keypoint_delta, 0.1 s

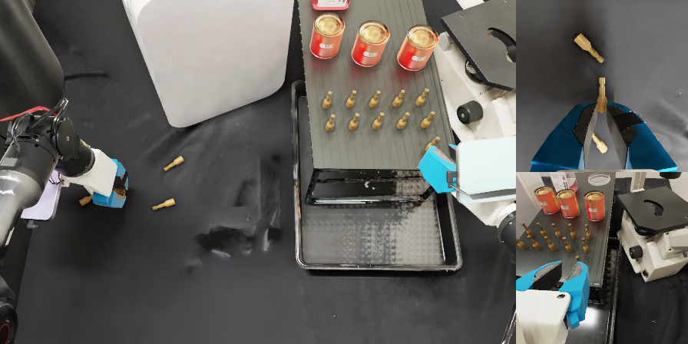R 305 666 322, -9 59 80, 100 7 6, 22. L -253 846 321, 5 99 16, 15 -16 98, 11. Camera 886, 1 92 40, 100 -2 0

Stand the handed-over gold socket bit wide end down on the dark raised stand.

R486493485464496489472506498 L518473475525494506522495528
